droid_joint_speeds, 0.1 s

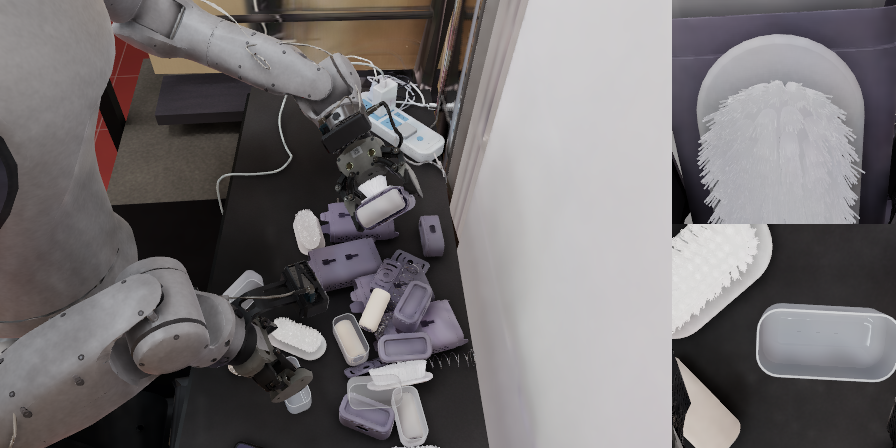R joints -108 -71 65 -129 -88 9 67, 271 -111 69, 47 20 -86, 39 -92 0, 91. L joints 65 -55 -55 -86 103 -37 28, 431 57 174, 31 -92 -25, -85 -15 -50, 85. Camera 314 -449 753, 5 64 -76, 100 -8 0

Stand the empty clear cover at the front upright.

[0.02, -0.04, 0.05, 0.01, -0.01, 0.09, 0.03, 0.24, 0.00, 0.00, 0.00, 0.00, 0.00, 0.00, 0.00, 0.63]
